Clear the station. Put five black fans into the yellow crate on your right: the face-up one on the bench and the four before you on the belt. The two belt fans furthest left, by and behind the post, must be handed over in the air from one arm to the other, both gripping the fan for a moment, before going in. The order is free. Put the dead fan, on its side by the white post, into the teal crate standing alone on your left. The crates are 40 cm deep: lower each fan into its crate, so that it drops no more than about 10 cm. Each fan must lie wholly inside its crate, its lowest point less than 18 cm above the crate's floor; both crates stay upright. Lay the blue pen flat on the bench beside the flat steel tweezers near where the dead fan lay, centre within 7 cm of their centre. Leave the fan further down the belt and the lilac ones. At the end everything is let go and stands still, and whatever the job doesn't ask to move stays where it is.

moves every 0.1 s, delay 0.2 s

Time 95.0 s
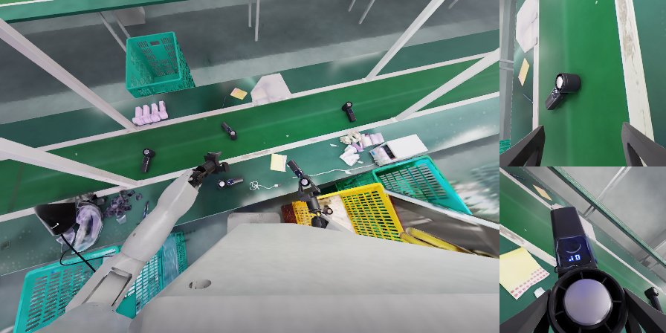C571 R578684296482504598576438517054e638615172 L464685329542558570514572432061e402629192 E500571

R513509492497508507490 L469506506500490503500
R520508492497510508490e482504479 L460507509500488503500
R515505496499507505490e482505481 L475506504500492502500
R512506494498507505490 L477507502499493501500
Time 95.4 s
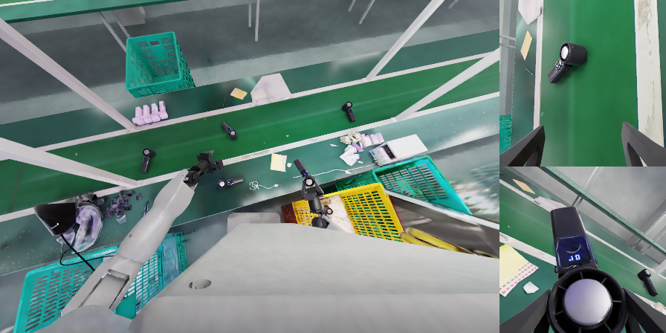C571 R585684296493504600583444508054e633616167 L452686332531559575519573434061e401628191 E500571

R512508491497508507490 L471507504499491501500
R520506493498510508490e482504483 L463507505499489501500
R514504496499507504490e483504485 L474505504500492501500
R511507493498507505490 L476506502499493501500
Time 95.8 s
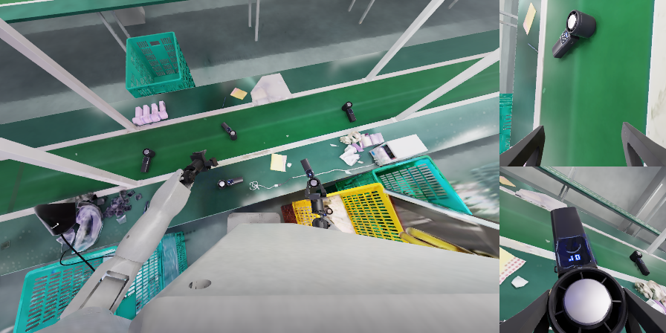C571 R591684294504505600588452499054e628617161 L441687334521560577526573436061e402628190 E500571

R513508491497508507490 L471507502499491501500
R521506492498510509490 L462507503498489501500
R515504495499506505490e485503488 L473505502499492501500
R513505494499506504490e482503487 L476505502499493501500
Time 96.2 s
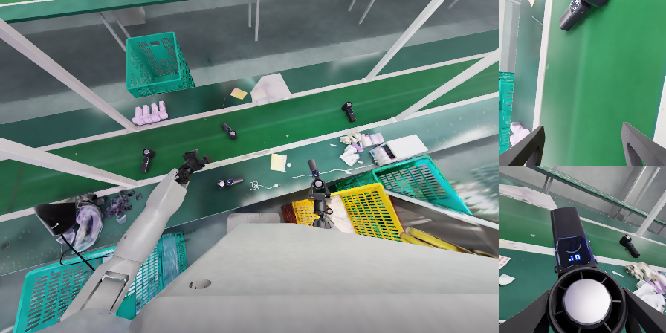C571 R598684293515507599591460489054e622618156 L430688335511561579532573439061e402628189 E500571

R515506492498508506490 L471506502498491500500
R520506490498510509490 L463507502497488500500
R514505493498506505490 L473504501498492501500
R514504493498506504490e487502490 L477505501498493500500
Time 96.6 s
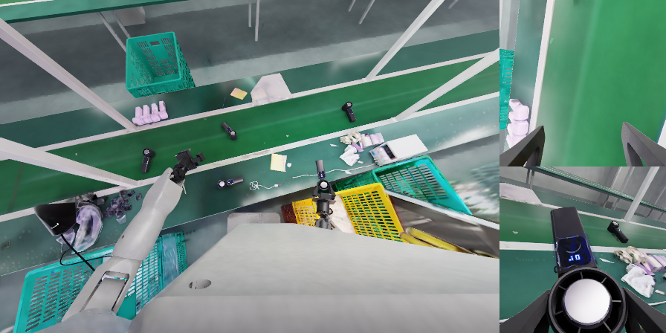C571 R605685291525509596592468479054e617619152 L418690336501562578538572442061e403629189 E500571

R517505491498508506490e483502488 L471505501497491499500
R522505489498511508490 L463504503497488499500
R512507491498506505490 L473502502498492500500
R513506491498506504490 L476503501498493499500e496500505
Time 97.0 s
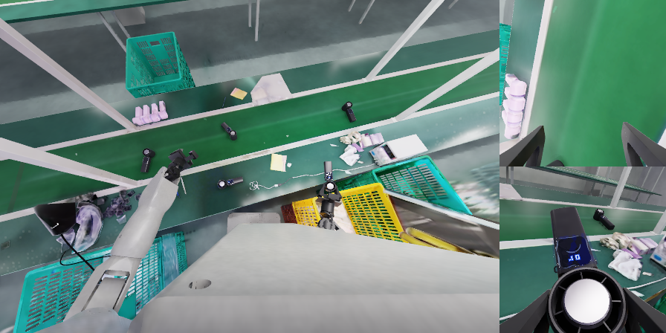C571 R612684289535513593592475469054e613618149 L407691337492565575545570444061e404629190 E500571

R518505490499509506490e485502491 L470505499496491498500
R524504489499511508490e481503490 L461504500495488499500
R512505492498506505490 L471500502498492501500
R511506491498506505490 L474500502498492499500
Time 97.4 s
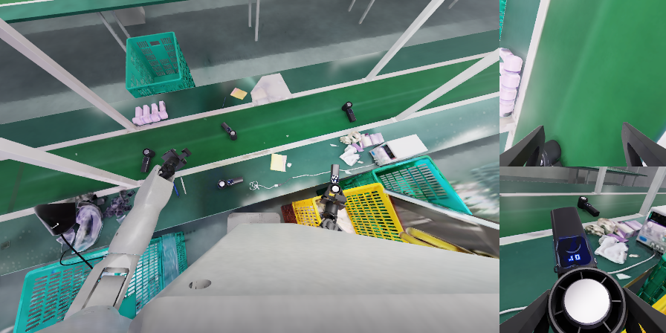C571 R620685285545517588589482458054e610618146 L396693336485569571553566447061e403629192 E500571

R518506488498509507490 L470505499495490497500
R522506487499510508490 L467505498495489497500
R523505485499511508490e478503491 L463503500495488497500
R524506483498512508490e473504491 L464505499495487495500
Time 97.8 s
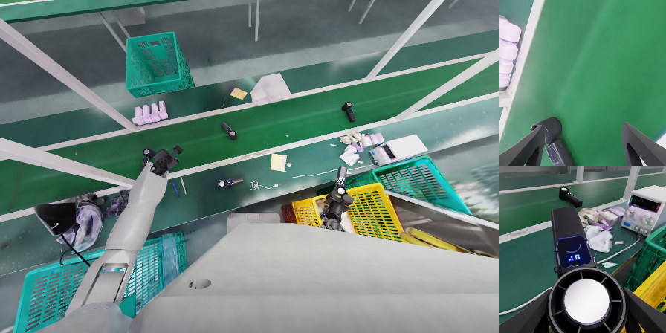C571 R627685282553522582585490448054e605618144 L384693336477573565561563451061e403630195 E500571

R518506485498511507490 L471505499496489496500
R517507485498510508490 L470505498495488496500
R523506483499512510490 L468507497494487494500
R522503486499510506490e478505497 L475505499496490495500
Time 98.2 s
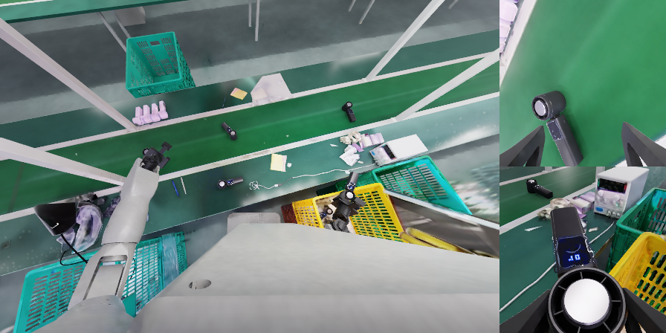C571 R636686276563529572575497434054e597619141 L370694336471578556571557458061e402630200 E500571

R520504485499510506490e472508498 L471503499496489495500
R522508481499513510490 L469507496494487493500
R514507487500510508490 L477504499496491495500
R519503488500509506490e477509503 L473502500496490496500
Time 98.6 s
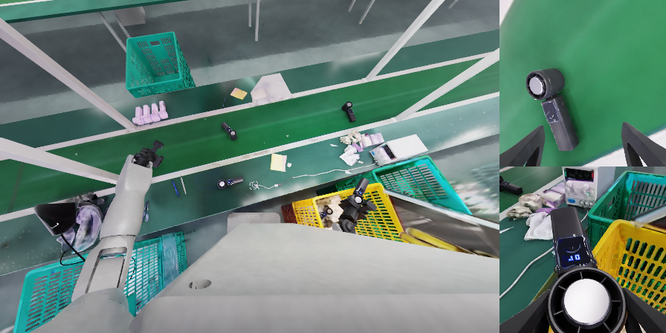C571 R646687269571537560563504422054e590620140 L361697334470584545581547466061e402630206 E500571

R525503485500512508490e471512506 L468505497494487494500e500501524
R518504486500511507490 L475504499496490495500e502503520
R513506487499509507490 L475501501497491497500
R515506488499508507490 L481505498496491495500
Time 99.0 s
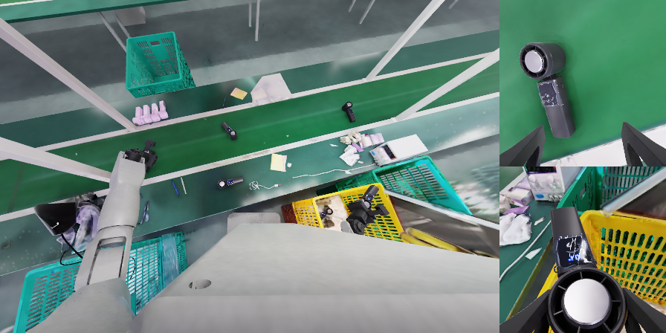C571 R655687263576544547548510413054e582623141 L350700332471590534589538476061e401630213 E500571

R521503487500509506490e477512511 L480507496495490494500
R512502493500505503490e477512510 L485502499497494497500
R504506495501505505490 L486500501498495498500
R502508496500504505490 L487502499498495498500e503501513
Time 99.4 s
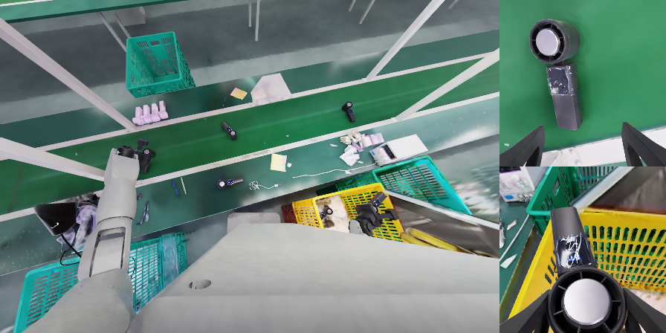C571 R663687257578550537536512407054e578625144 L343701331473593526594532484061e401629220 E500571

R509504494500504504490 L488502499498495497500e504502514
R511501494500503502490 L490502499499495498500
R506504496500503503490e492507507 L495504500499496497500
R505504497499502502490e490507508 L496505499498497498500
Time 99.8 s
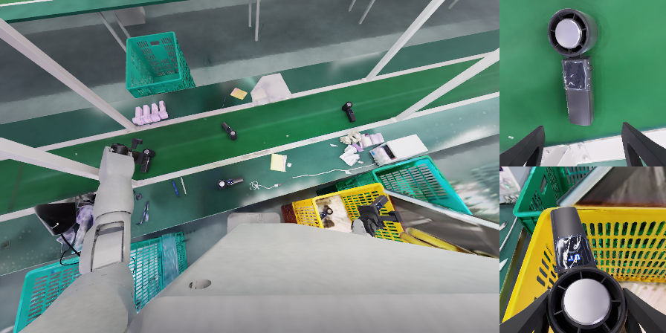C571 R665688255577554532529514405054e573628146 L337701331473594522595529489061e401628224 E500571

R505504498500503502490 L494504499498497498500
R504504497500502502490 L494502499499497498500
R505504496500502502490 L493500499499497499500
R502504498 L495500499e503503506
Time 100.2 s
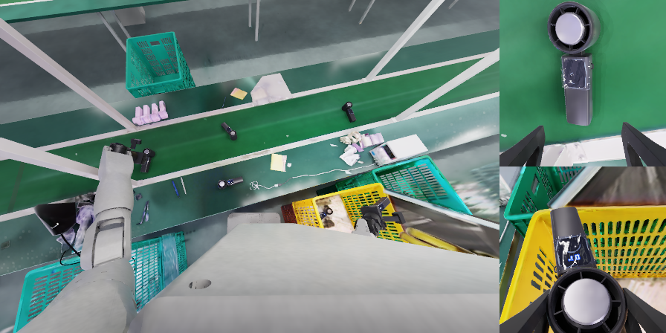C571 R667688254577557529525515404054e571629148 L336702331476595519596526493061e401628227 E500571

R500504500 L497500500e504503504
R499504501
R499504500 L503503501
R500504500 L502503500
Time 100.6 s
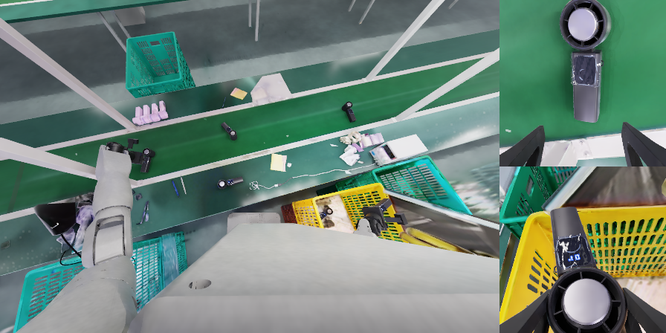C571 R668688253577557527523516404054e571630149 L333701330475595518596526495061e401628229 E500571

R500503500 L500502499
R500502500
hold
hold
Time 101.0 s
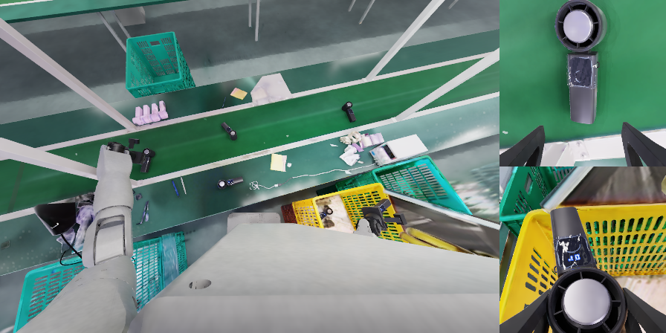C571 R668689253577558527523515404054e571630149 L334702331476595518597526494061e402628229 E500571

R501514501498500503490 L499506500
R501528501497500506490 L498510500
R502537502497500508490 L498512500
R503539501496500508490 L498511501501501499500
R504536501496500508490 L497510502
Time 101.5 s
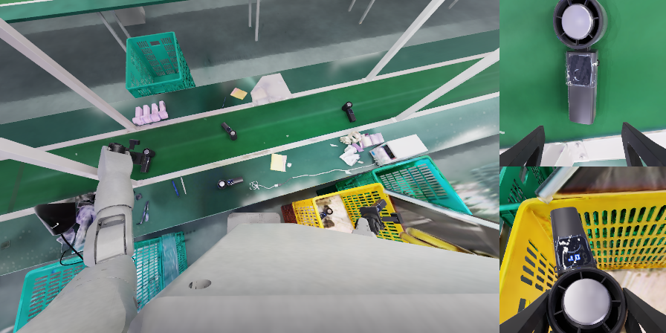C571 R667695253573563526522514403054e571631151 L334704330476596517597525495061e402628230 E500571

R505534503496499508490 L496510501
R505536504496499508490 L497511501e508504511
R505538502496500508490 L498512502e509504511
R504525503498500506490 L501510502
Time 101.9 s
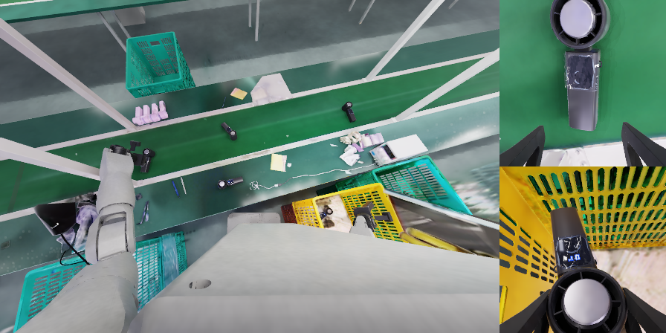C571 R668710252565573522520511403054e575634156 L332708330477596518597525494061e403628232 E500571

R504525503498500506490 L501510503
R504531503497500507490 L497511502
R505538502496500508490 L496513503
R504527503497499506490 L499510503500501499500
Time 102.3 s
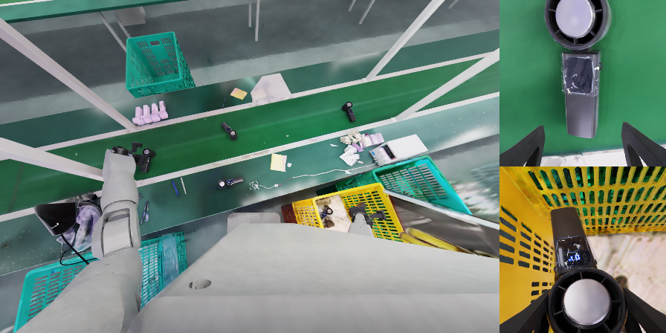C571 R668722253558580519519509402054e578637161 L332712330477596518597524494061e405629235 E500571

R504526502497500506490e505509519 L500509503
R504531503497500507490e507510523 L497509503
R503537505496500508490 L496511503
R502527503497499506490 L498508503e506501511
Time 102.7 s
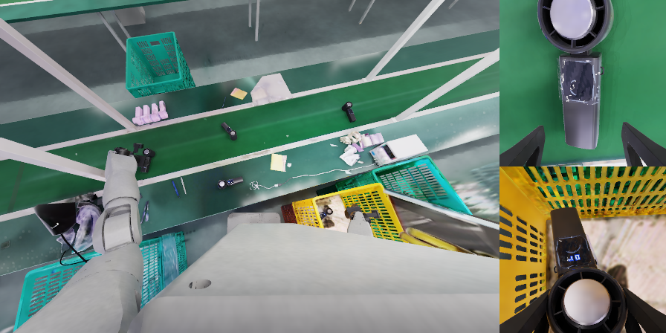C571 R669734253549586515518507402054e582640168 L331716330478596518597524494061e406628239 E500571

R504526502497500506490 L499507504
R504531504497500507490 L501510504
R505538503496500509490 L499511505
R505524504498500506490 L499507503
